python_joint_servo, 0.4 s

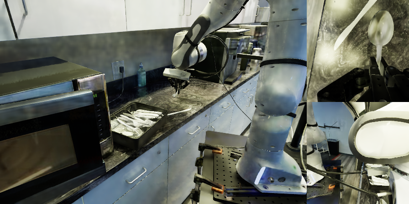R joints -23 5 -23 -138 -12 155 61, 374 -405 118, 7 -22 -97, 99 -12 9, 9. Camera 224 615 513, 26 -87 -41, -96 -28 -1
arm.servo_j([-0.404, 0.094, -0.402, -2.402, -0.209, 2.698, 1.058])
arm.gripper.move(0.009)

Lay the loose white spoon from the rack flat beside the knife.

arm.servo_j([-0.458, 0.280, -0.424, -2.283, -0.104, 2.709, 1.157])
arm.gripper.move(0.000)
